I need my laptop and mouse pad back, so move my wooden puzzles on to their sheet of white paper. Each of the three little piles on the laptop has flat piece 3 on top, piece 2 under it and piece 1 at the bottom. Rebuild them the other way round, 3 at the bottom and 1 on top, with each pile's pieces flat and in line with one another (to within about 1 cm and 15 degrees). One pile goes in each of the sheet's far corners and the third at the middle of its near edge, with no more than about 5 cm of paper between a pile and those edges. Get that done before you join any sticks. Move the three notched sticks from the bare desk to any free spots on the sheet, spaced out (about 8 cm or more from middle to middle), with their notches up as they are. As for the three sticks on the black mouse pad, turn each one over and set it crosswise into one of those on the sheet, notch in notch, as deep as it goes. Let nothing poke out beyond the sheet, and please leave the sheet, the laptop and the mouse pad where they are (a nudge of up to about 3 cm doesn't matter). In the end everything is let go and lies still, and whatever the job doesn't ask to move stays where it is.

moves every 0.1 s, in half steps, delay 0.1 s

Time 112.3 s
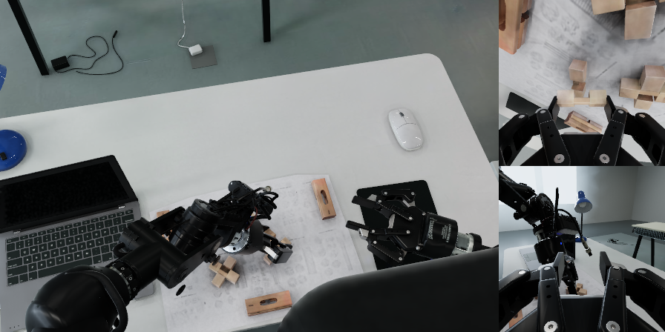C563 R544689326405500531531500595045e629640278 L516733326552584518567473431065e447646274

L506504491
L506504489
L506504489498502498490
L506506491503506505490
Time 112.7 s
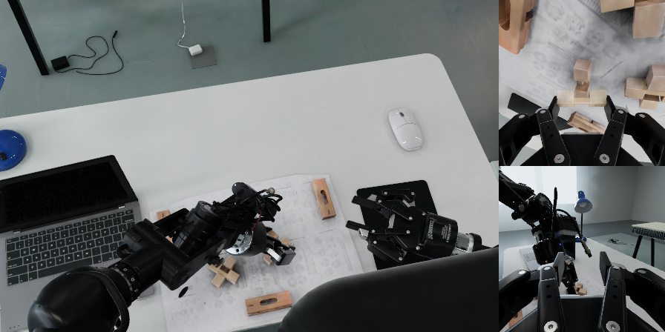C563 R544689326405500531531500595045e629640278 L517734325552583518567473431065e447646274

L504506493510508510490
L508504489514510513490
L509504487514510511490
L507506487514510511490
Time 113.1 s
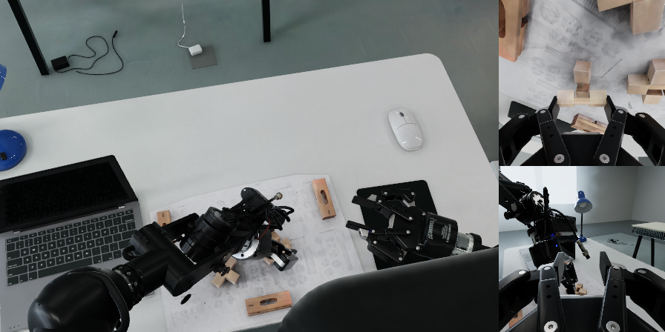C563 R544689326405500531531500595045e629640278 L518734325547585522565484425065e447646274

L507504487514510511490
L506504491511506508490
L504506493507504507490
L504508493505502507490
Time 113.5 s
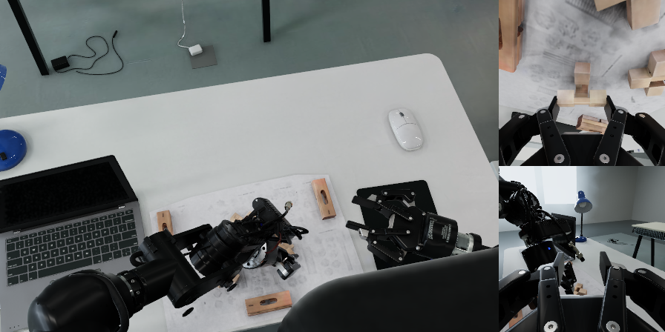C563 R544689326405500531531500595045e629640278 L519735324542586528562496421065e447647274

L508508491507504505490
L504510491506502499490
L502512490504500493490
L495516493504500493490e493504495
